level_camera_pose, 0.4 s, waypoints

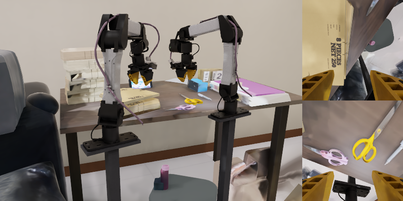R 188 290 1404, 1 100 -1, 66 0 75, 63. L -49 268 1222, 10 99 8, 76 -3 -65, 58. Camera 433, 0 28 96, 100 1 0
R547572601501600499566500575063 L488567555510599508576497435058

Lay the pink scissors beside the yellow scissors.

R544574596501600499550500587064 L475565551509599513581500441058
